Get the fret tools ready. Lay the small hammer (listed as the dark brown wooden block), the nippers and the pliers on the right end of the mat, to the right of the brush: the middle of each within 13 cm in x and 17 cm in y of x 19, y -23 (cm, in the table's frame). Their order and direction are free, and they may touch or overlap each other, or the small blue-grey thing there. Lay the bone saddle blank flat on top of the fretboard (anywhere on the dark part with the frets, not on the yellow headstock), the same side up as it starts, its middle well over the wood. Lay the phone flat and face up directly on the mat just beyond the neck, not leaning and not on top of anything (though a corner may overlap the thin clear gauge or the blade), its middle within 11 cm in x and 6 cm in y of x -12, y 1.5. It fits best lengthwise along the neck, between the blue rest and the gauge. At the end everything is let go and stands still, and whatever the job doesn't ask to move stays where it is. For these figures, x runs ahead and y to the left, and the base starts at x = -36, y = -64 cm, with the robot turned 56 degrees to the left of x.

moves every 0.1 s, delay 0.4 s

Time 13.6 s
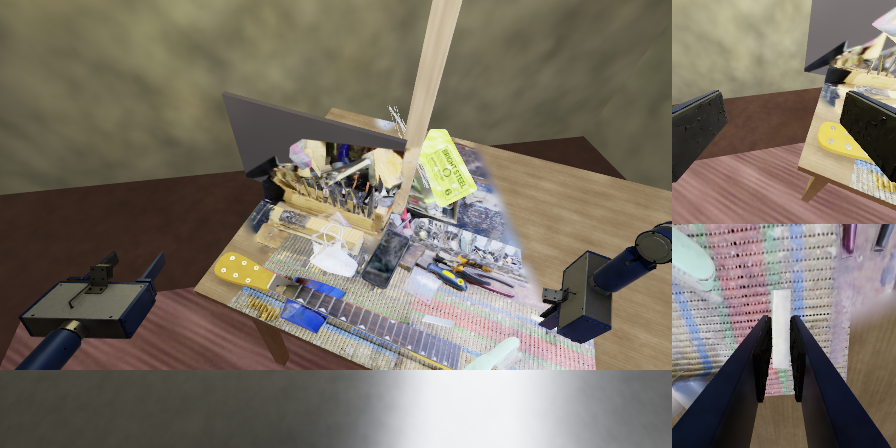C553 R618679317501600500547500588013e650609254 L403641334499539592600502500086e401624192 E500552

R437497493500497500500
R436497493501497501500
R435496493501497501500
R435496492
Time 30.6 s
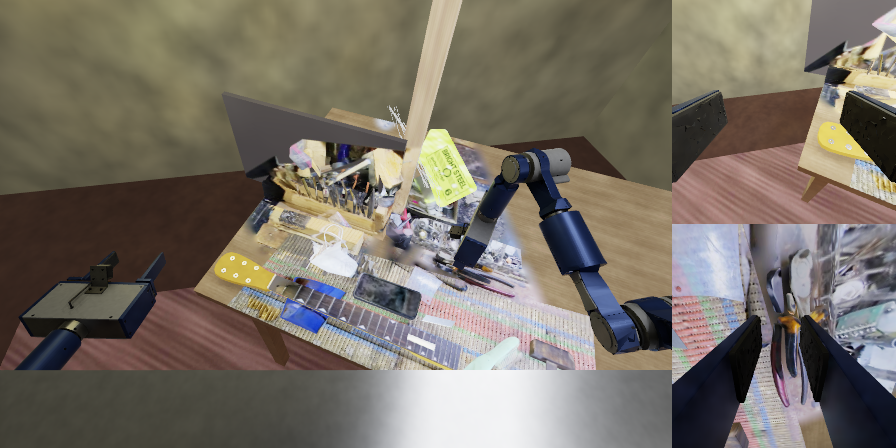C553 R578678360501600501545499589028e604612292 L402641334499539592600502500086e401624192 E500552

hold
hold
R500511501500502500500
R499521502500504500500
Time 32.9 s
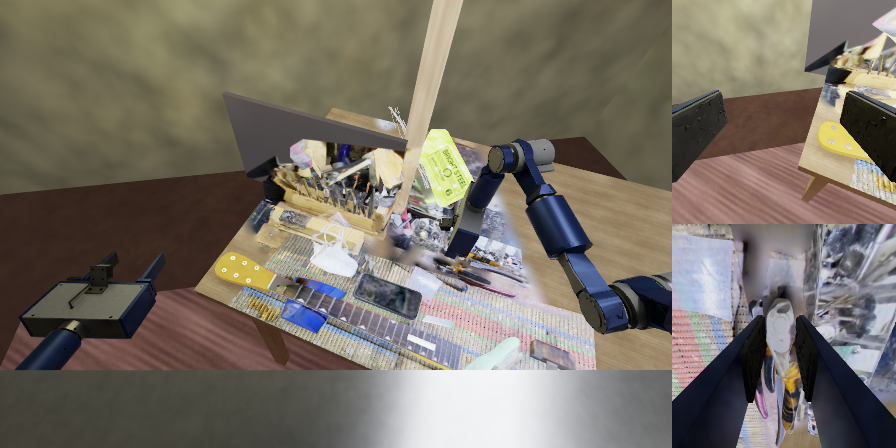C553 R577676363501600501541499591021e601609296 L403641334499539592600502500086e401624192 E500552

hold
hold
hold
R510499492
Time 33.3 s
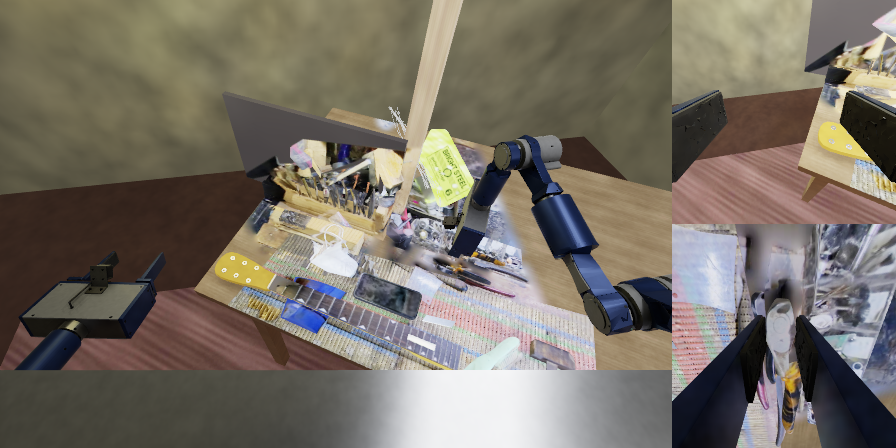C553 R577676362501600500541500591021e603609295 L403641334499539592600502500086e401624192 E500552

R520499484
R532500475
R539500470
R544500466500499500490
R548501463
R547500463
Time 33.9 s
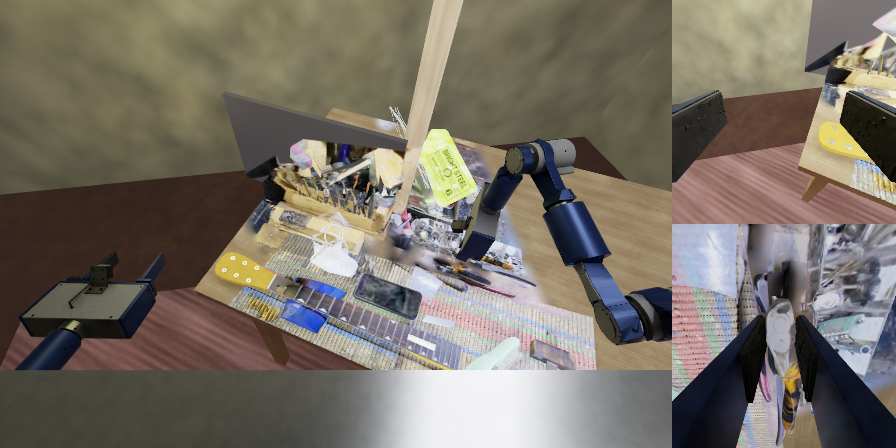C553 R584675356500600501541499591021e611612290 L403641334499539592600502500086e401624192 E500552

R547500463
R542502467499499499490
R536504471
R523513481
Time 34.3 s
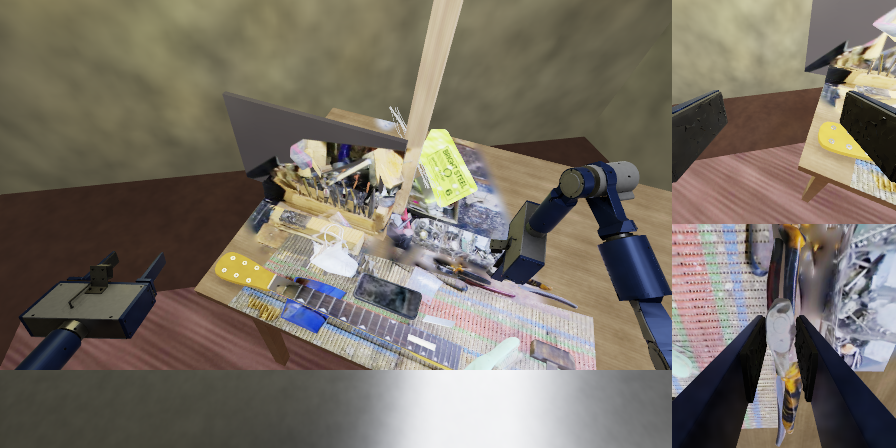C553 R604675341500600501540499591021e627616276 L403641334499539592600502500086e401624192 E500552

R513523490
R505523496
R501520499
R500515499
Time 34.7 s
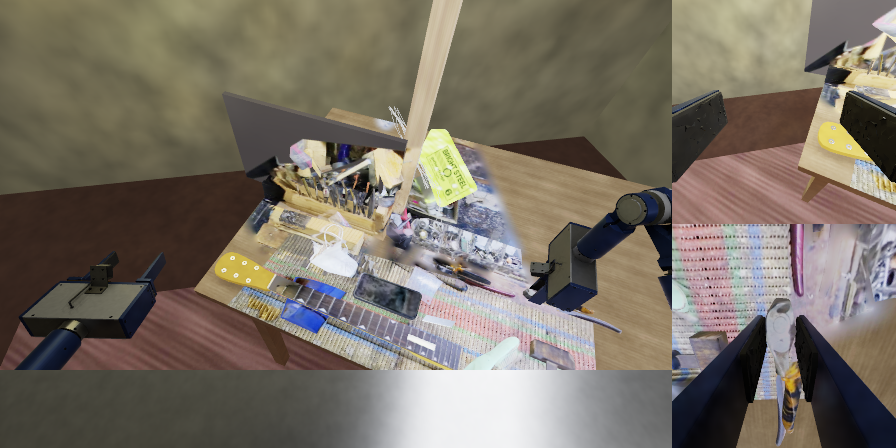C553 R619677330501600500540499592021e638617264 L403641334499539592600502500086e401624192 E500552

R500511499
R500506500500500500516
R500502500500500500516
R500500500500499500508
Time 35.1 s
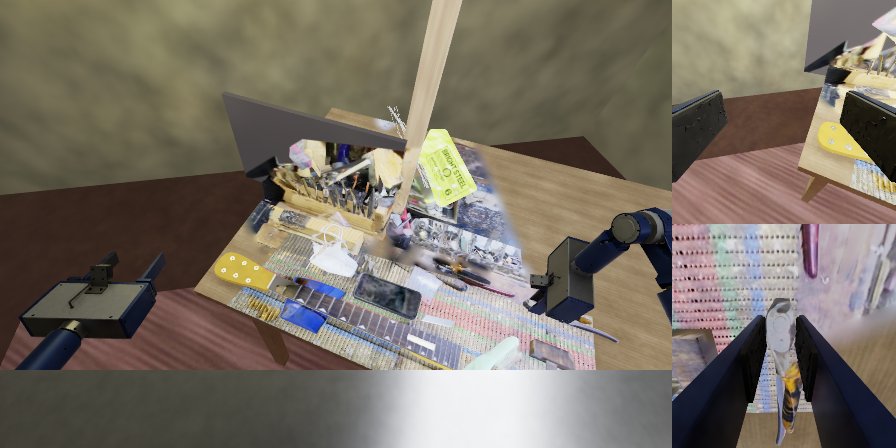C553 R620686329501600500540500592021e638618261 L403641334499539592600502500086e401624192 E500552

hold
hold
hold
hold
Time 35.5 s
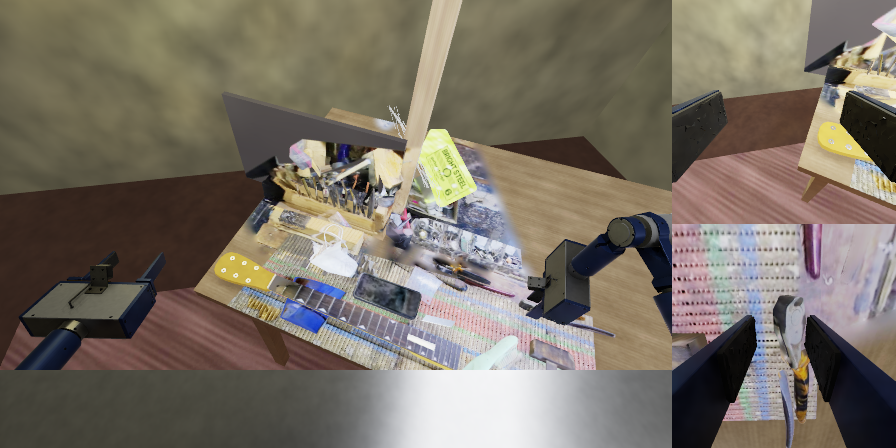C553 R620687329501600500539500592037e638619260 L403641334499539592600502500086e401624192 E500552

R500489500
R500478500
R490477506500500500491
R479480513500501500491
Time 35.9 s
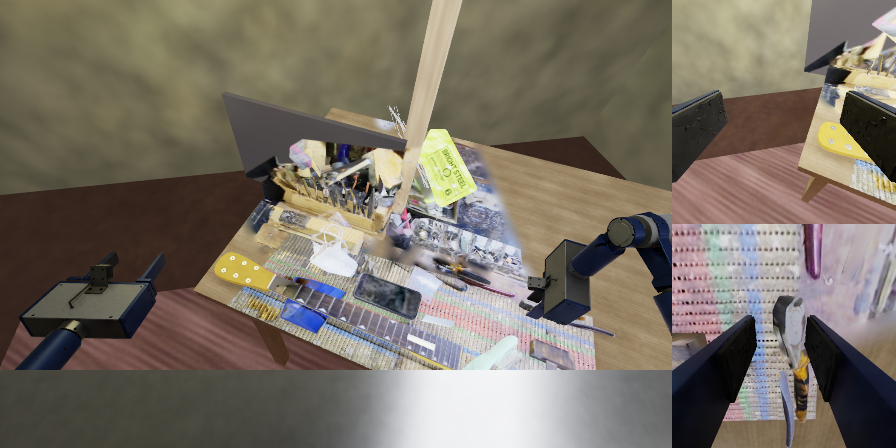C553 R620687329501600500539500592037e638618261 L403641334499539592600502500086e401624192 E500552

R466490521
R457498527
R452500529
R451500530501501501500
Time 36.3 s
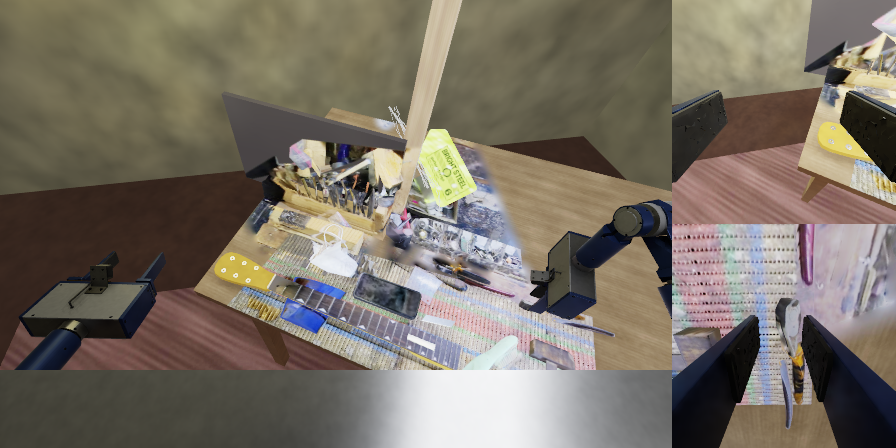C553 R616679331501600499539500592029e635618266 L403641334499539592600502500086e401624192 E500552

R451500530
R452500530
R454500528
R457500526
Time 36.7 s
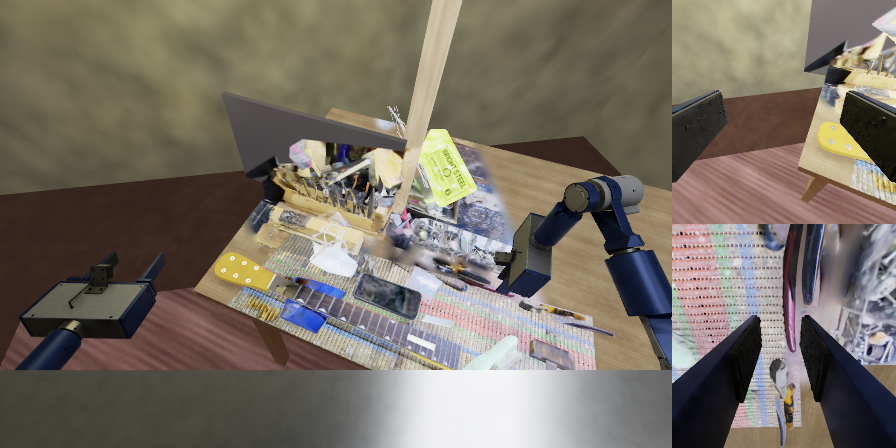C553 R597678343501600500540500592029e622618278 L403641334499539592600502500086e401624192 E500552

R466500520
R473499516
R486500509
R496499503
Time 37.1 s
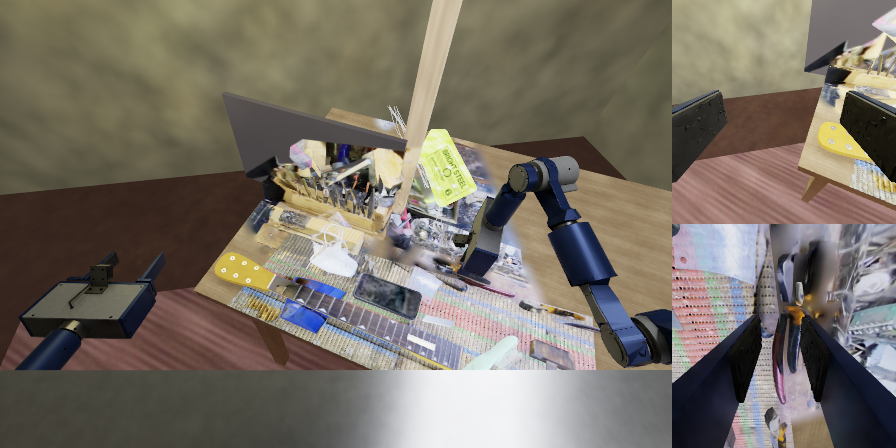C553 R577679354500600500540500591029e607615289 L403641334499539592600502500086e401624192 E500552

R500500500
hold
hold
R500511499500501500500
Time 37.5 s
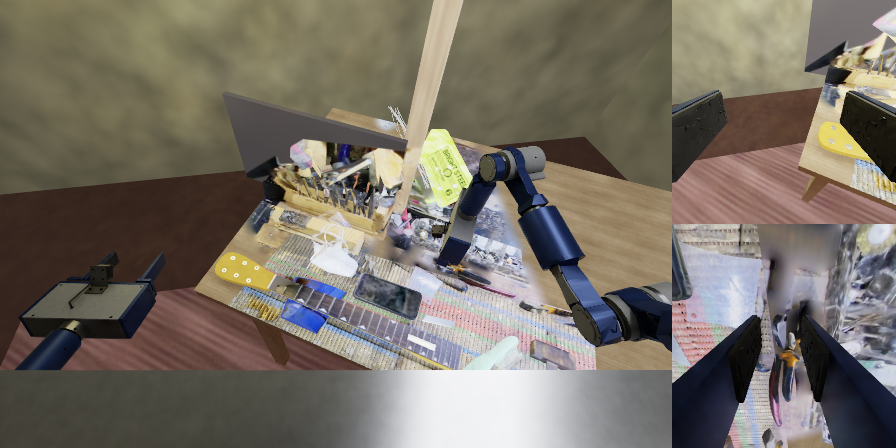C553 R570679359500600501540499592029e599612293 L403641334499539592600502500086e401624192 E500552

R499523497
R500524497
R500522499
R500516500
R500511499
R500505500500501499471
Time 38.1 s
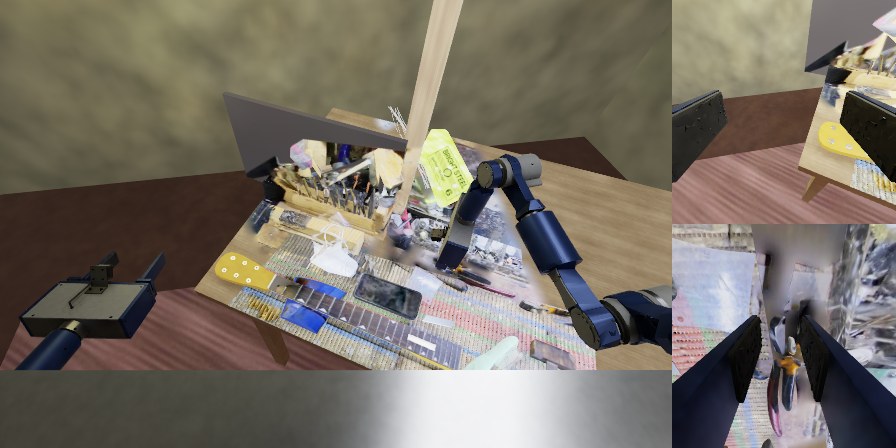C553 R570686358500600501542499591029e599613292 L403641334499539592600502500086e401624192 E500552

R500501500500501499471
R500500500500500500484
R500500500499500500484
R500500500500500500484
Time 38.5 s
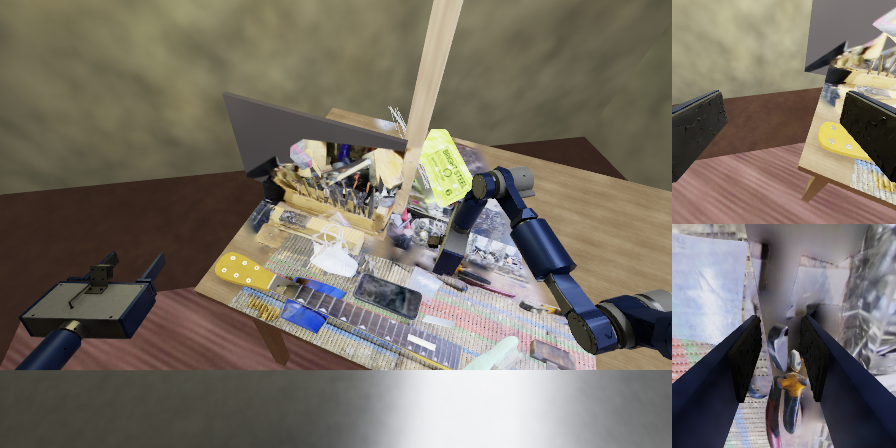C553 R570691358501600501542499591016e598614291 L403641334499539592600502500086e401624192 E500552

R500492500
R500485501
R502481500
R504479498
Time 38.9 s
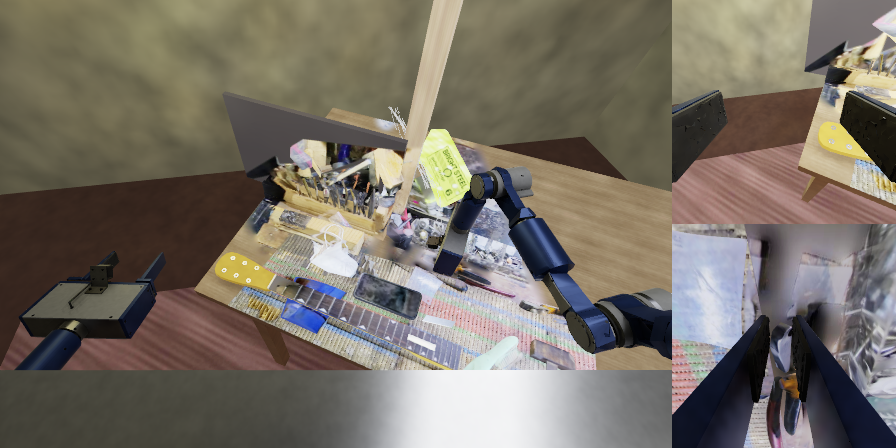C553 R570691358501600500542499591016e598614292 L403641334499539592600502500086e401624192 E500552

R506480496
R507481496
R504490498
R501498499
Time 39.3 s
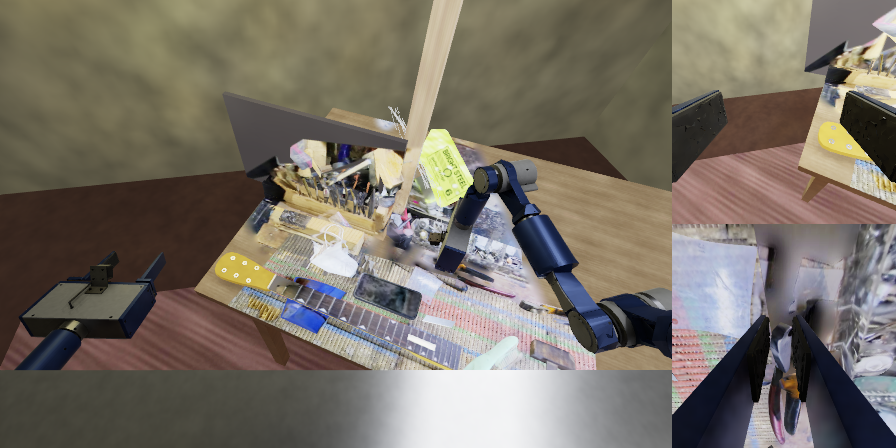C553 R571684357501600500542499591016e599614292 L403641334499539592600502500086e401624192 E500552

hold
hold
hold
hold
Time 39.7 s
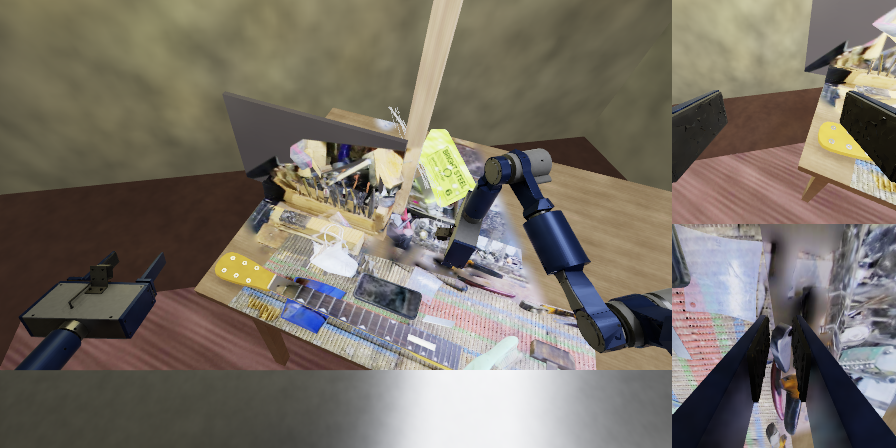C553 R573679356501600501542499591016e602614291 L403641334499539592600502500086e401624192 E500552

R511500491
R522499482
R534500472499499500490
R542500466
R547500462
R548500461
R550500460
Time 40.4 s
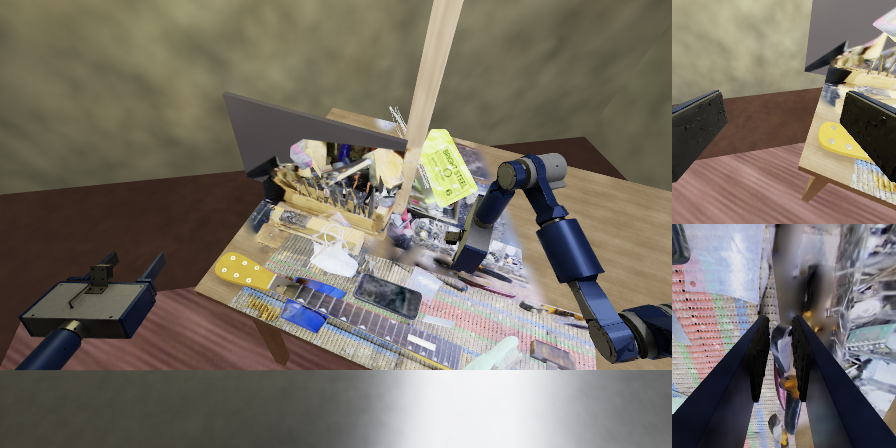C553 R581678350500600500541500591016e609617285 L403641334499539592600502500086e401624192 E500552

R550500459500499500490
R545501462
R541501466
R528512477
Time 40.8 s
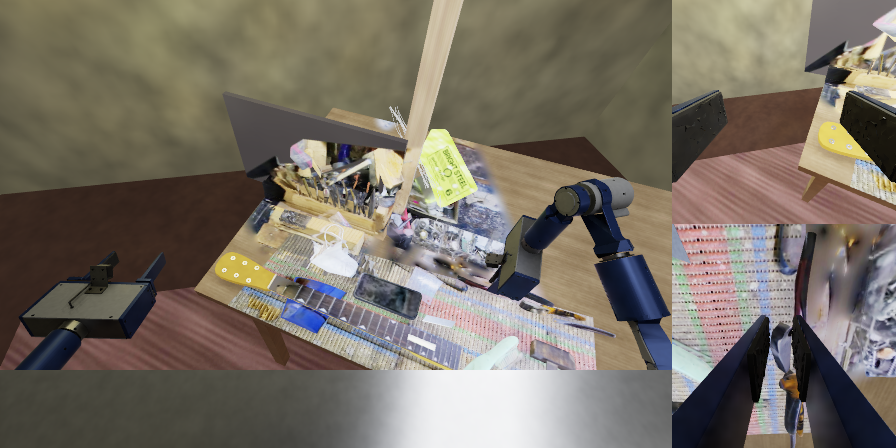C553 R601678333500600500541500591016e626620270 L403641334499539592600502500086e401624192 E500552

R517522486
R507523492
R502522498
R500517500
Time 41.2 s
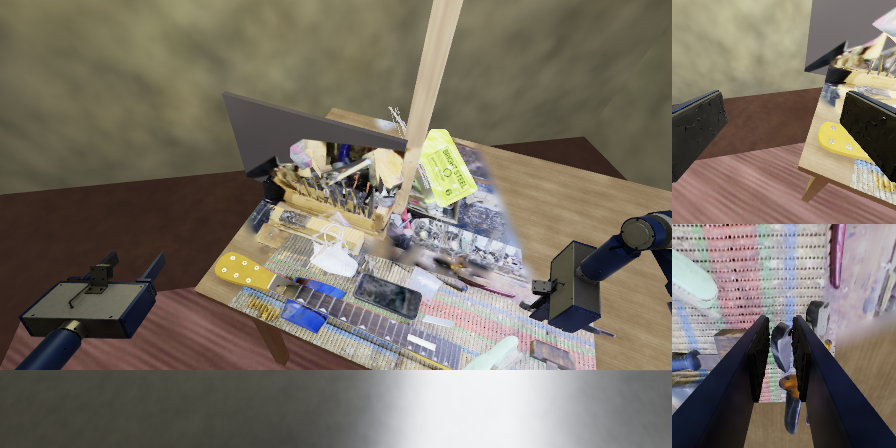C553 R618679320501600501541499591016e639619255 L403641334499539592600502500086e401624192 E500552

R500511500
R500506499500499500514
R500503500500499500512
R500501500500500500505
